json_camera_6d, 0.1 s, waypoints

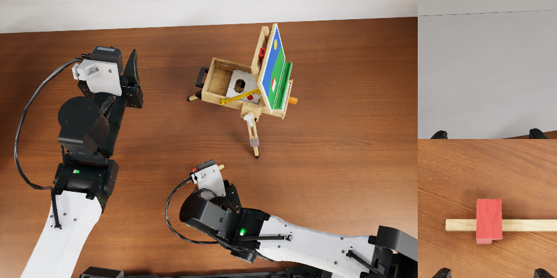R -5 114 823, -26 -35 90, 92 -36 13, 42. L -159 -155 642, 14 -92 37, 99 13 -6, 41. Camera 896, 0 -37 -93
{"right": {"position": [-0.005, 0.114, 0.823], "rotation": [-0.276, -0.868, -0.413, 0.924, -0.357, 0.133], "gripper": 0.042}, "left": {"position": [-0.159, -0.155, 0.642], "rotation": [-0.011, -0.372, -0.928, 0.990, 0.125, -0.062], "gripper": 0.041}}

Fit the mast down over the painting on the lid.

{"right": {"position": [-0.016, 0.103, 0.854], "rotation": [-0.273, -0.869, -0.414, 0.923, -0.357, 0.142], "gripper": 0.042}, "left": {"position": [-0.159, -0.156, 0.642], "rotation": [-0.016, -0.371, -0.928, 0.991, 0.114, -0.063], "gripper": 0.042}}
